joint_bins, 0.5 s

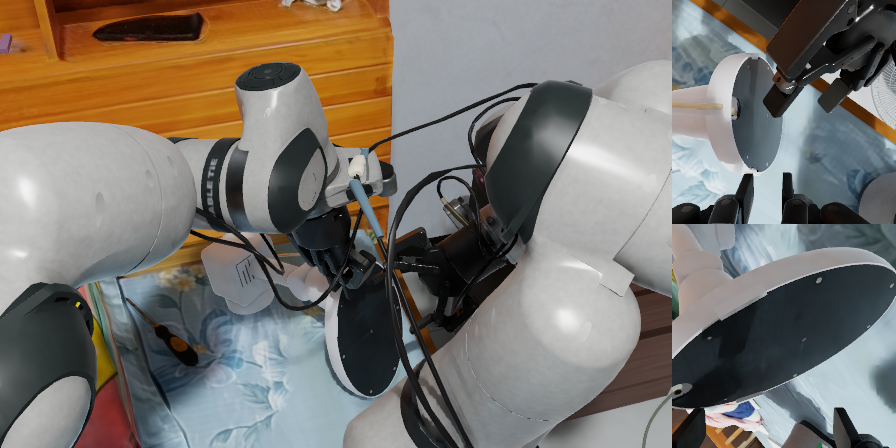R joints 10 -19 -56 -155 28 107 -18, 282 -262 91, 8 81 -58, -61 -42 -67, 89. L joints -28 -16 -22 -140 -21 132 23, 285 -189 162, -3 -24 -97, -86 -48 14, 24. Camera -353 52 915, 69 -25 -68, -34 -94 0

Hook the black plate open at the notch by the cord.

128 129 128 129 128 128 128 255 127 128 129 128 128 128 128 70
